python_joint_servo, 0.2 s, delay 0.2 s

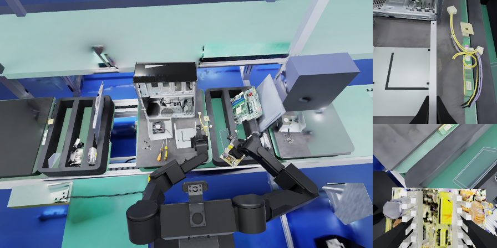R joints -30 58 44 -105 -61 12 60, 400 -258 104, 32 35 -88, 73 -68 0, 48. L joints 39 6 -65 75 15 66 -65, 512 -63 83, 70 3 -71, 4 -100 0, 8. Camera -113 35 1345, 50 -2 -87, -7 -100 -1
right.servo_j([-0.517, 1.018, 0.762, -1.836, -1.068, 0.210, 1.055])
right.gripper.move(0.048)
left.servo_j([0.688, 0.103, -1.138, 1.317, 0.256, 1.156, -1.140])
left.gripper.move(0.008)

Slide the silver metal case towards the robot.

right.gripper.move(0.005)
left.servo_j([0.690, 0.087, -1.178, 1.353, 0.288, 1.181, -1.128])
left.gripper.move(0.045)
